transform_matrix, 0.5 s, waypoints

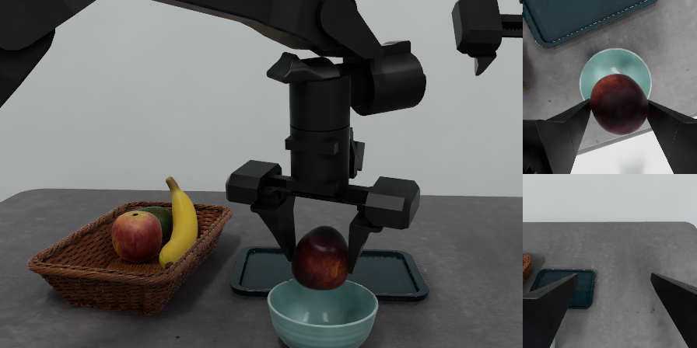R 350 -297 303, 77 3 -63, 2 -100 -2, 86. L 218 -63 115, 14 -3 -99, -38 -93 -2, 60. Camera -323 -33 332, 97 6 -23, 6 -100 0
right matrix: 0.632 0.022 0.775 0.350 -0.001 -1.000 0.029 -0.297 0.775 -0.020 -0.632 0.303; gripper: 0.086
left matrix: 0.915 -0.379 0.140 0.218 -0.378 -0.925 -0.032 -0.063 0.141 -0.024 -0.990 0.115; gripper: 0.060

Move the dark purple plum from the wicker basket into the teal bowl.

right matrix: 0.632 0.022 0.775 0.350 -0.001 -1.000 0.029 -0.297 0.775 -0.020 -0.631 0.303
left matrix: 0.918 -0.377 0.125 0.228 -0.373 -0.926 -0.053 -0.071 0.136 0.001 -0.991 0.099; gripper: 0.053
